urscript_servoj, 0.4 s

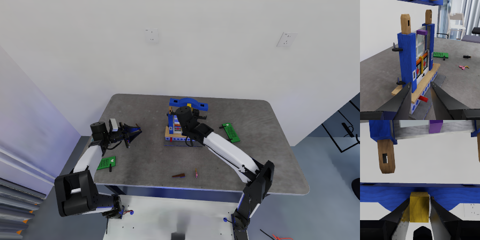R joints 49 100 97 -21 45 -156, 428 -27 345, 94 -1 -33, 4 99 10, 20. L joints 17 78 47 1 76 30, 342 229 243, 49 -86 -14, -87 -49 1, 22. Camera -105 -5 890, 64 3 -77, 5 -100 1
servoj([0.8536, 1.7371, 1.6933, -0.3731, 0.7877, -2.7173]) # right
rq_move(198) # right
servoj([0.2911, 1.3607, 0.8128, 0.0245, 1.3192, 0.5232]) # left
rq_move(191) # left

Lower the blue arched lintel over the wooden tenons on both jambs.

servoj([0.8802, 1.7685, 1.6748, -0.2570, 0.8223, -2.8300]) # right
rq_move(255) # right
rq_move(188) # left
